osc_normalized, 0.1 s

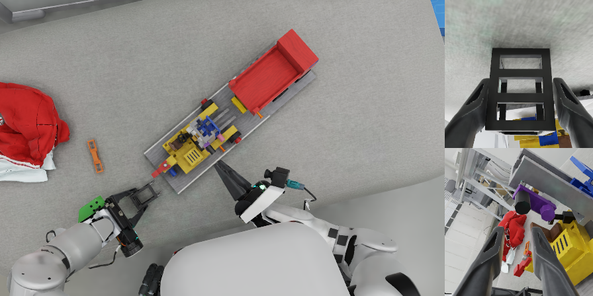R 247 -11 118, 88 47 1, 25 -43 -87, 19. L 223 185 8, 30 -48 -82, 93 35 13, 41. Camera 204 9 1023, 9 -3 -100, -22 -97 1

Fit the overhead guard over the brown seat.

[0.000, 0.000, 0.000, 0.000, 0.000, 0.000, 0.02, -0.003, -0.002, -0.002, 0.000, 0.000, 0.000, 1.00]
